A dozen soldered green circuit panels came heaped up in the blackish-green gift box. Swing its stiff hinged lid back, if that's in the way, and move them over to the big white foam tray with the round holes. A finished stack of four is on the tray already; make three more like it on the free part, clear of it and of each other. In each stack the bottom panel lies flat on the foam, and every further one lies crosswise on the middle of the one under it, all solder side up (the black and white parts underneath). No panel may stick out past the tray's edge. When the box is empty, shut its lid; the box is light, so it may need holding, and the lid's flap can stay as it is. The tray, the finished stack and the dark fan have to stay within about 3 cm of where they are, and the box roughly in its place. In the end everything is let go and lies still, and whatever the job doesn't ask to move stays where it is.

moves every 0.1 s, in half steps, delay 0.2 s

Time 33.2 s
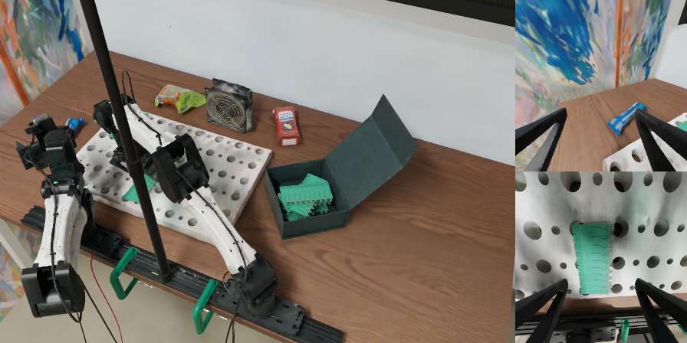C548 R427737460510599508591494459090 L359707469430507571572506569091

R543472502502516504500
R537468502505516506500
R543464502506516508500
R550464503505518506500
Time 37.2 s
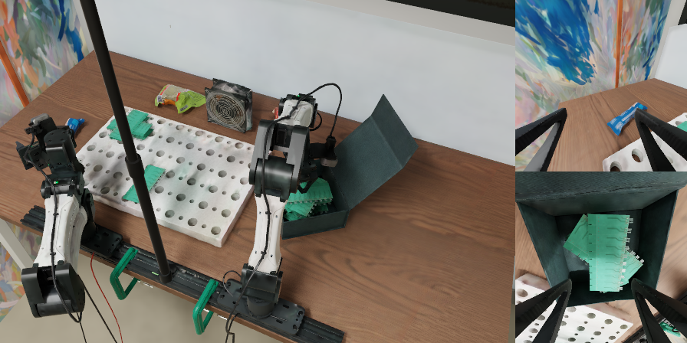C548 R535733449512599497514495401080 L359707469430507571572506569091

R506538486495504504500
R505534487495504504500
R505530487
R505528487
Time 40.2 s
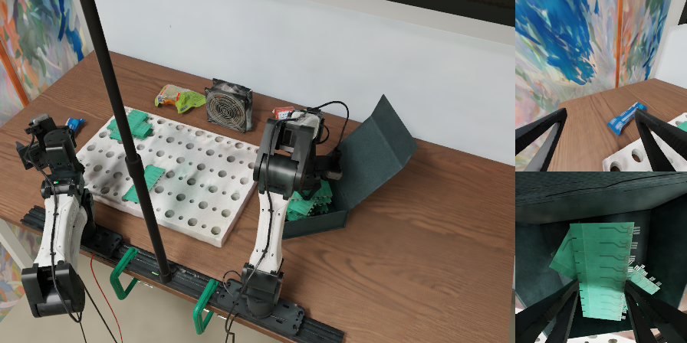C548 R539743449510599497510496401059 L359707469430507571572506569091

R497470495
R496438495
R472418507500492500490
R455402541515484495490
R441414557522468496490
R429430556523456498490
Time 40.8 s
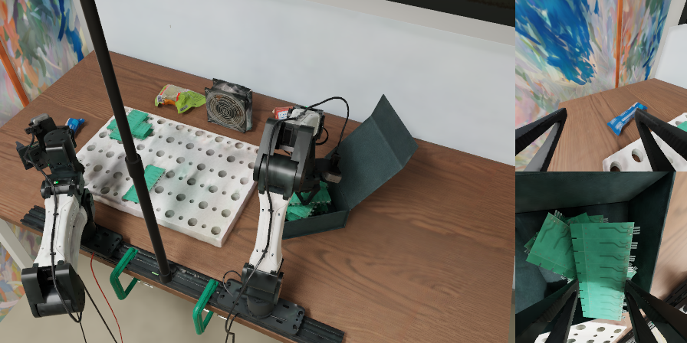C548 R536739442507599485512484402059 L359707469430507571572506569091

R430446549520450499490
R429454545517446503490
R426458544517444503490
R423458543518444505490
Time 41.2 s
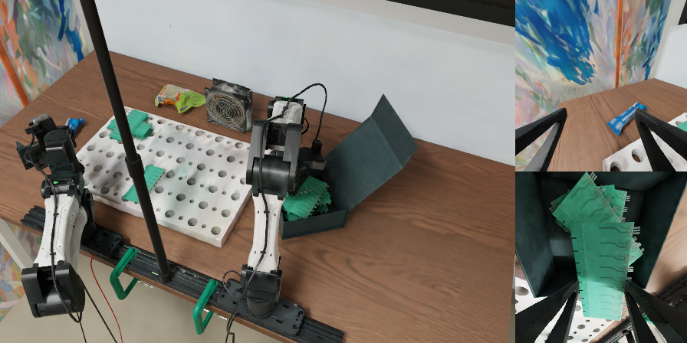C548 R525735445510599487532485406059 L359707469430507571572506569091

R421458543517442507490
R420460541517442507490
R418460542518442509490
R413460541516442510490
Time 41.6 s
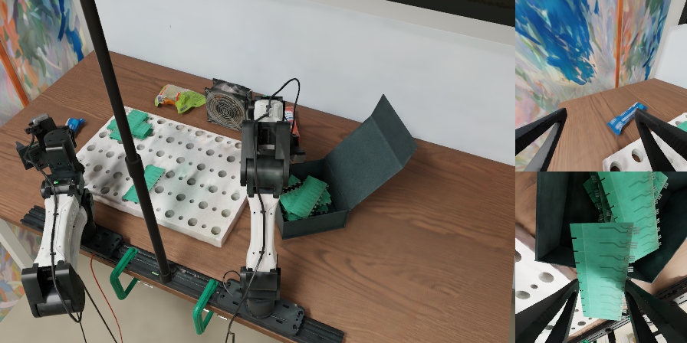C548 R515735447511599488557484419059 L359707469430507571572506569091

R412462542517442512490
R410464543515442513490
R409468541513442514490
R406472540512442512490
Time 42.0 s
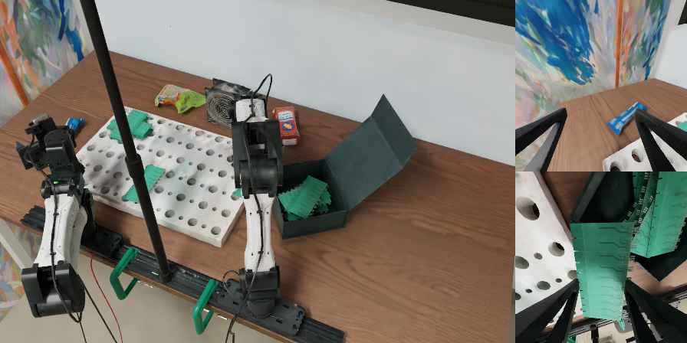C548 R504734448512599491578485439059 L359707469430507571572506569091

R405478537511442513490
R405480532508442512490
R405478532509442514490
R403478533509442514490
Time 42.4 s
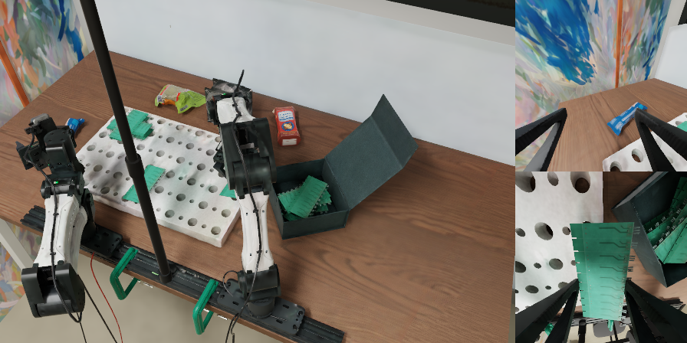C548 R492733450512599494592487463059 L359707469430507571572506569091

R402478531509442514490
R401478530507442514490
R400478528507440514490
R398478529507440514490
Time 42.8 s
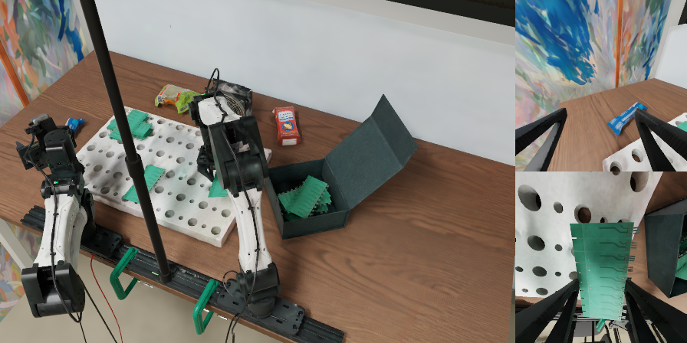C548 R482734451511599495598488487059 L359707469430507571572506569091

R398478527507440514490
R397478525507440514490
R396478523507440514490
R396480523507442514490
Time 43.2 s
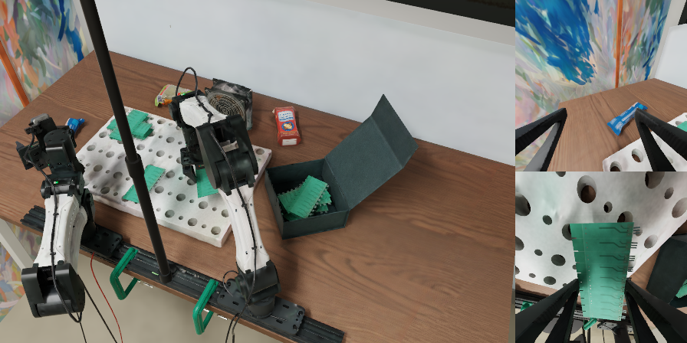C548 R469734453511599496598490520059 L359707469430507571572506569091

R395480521506442517490
R397480521505440515490
R396478519505440515490
R393478518505440515490
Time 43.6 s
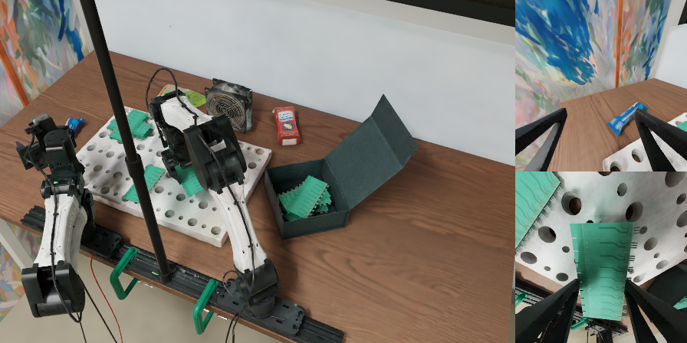C548 R459735454511599498590491543059 L359707469430507571572506569091

R394478515505440515490
R396480514505442515490
R404480513505446515490
R409482513505450515490
